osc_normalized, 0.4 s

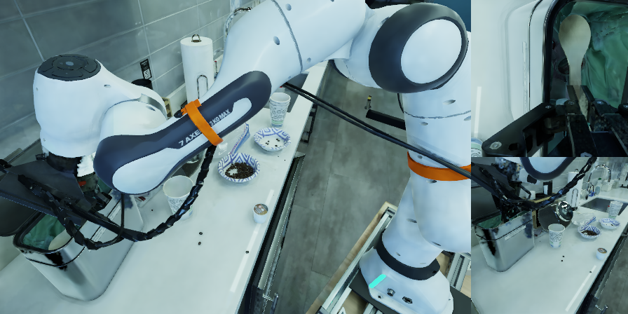R 533 533 207, 29 22 -93, 78 52 36, 10. Camera 52 538 650, 54 -54 -64, -71 -71 0

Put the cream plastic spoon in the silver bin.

[-0.002, 0.004, -0.004, 0.002, -0.001, -0.001, 0.37]
